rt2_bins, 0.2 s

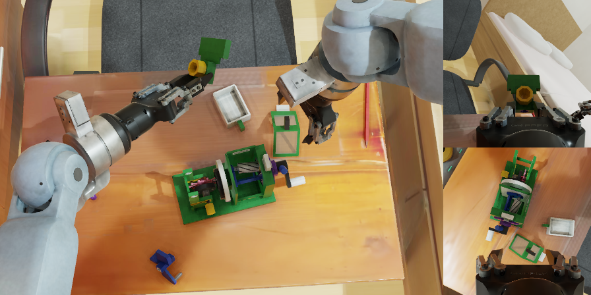R 445 -135 156, 2 17 -99, 88 46 9, 72. L 523 9 179, 61 -73 -31, -44 -64 63, 30. Camera 102 -2 1099, 31 -2 -95, -5 -100 0

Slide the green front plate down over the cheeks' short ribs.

0 128 128 128 128 128 128 78 130 136 129 120 135 139 207
